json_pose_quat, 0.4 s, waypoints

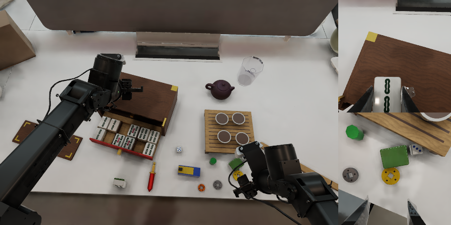R 272 -243 80, 23 11 -97, 42 -91 0, 46. L 517 174 164, 61 2 -79, 4 -100 0, 32. Camera 154 -3 750, 44 2 -90, 5 -100 0
{"right": {"position": [0.272, -0.243, 0.080], "rotation": [0.029, -0.968, -0.215, -0.127], "gripper": 0.046}, "left": {"position": [0.517, 0.174, 0.164], "rotation": [0.008, -0.947, -0.016, -0.322], "gripper": 0.032}}

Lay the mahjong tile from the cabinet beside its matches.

{"right": {"rotation": [0.029, -0.968, -0.214, -0.127]}, "left": {"position": [0.421, 0.208, 0.116], "rotation": [-0.026, -0.943, 0.084, -0.321], "gripper": 0.000}}
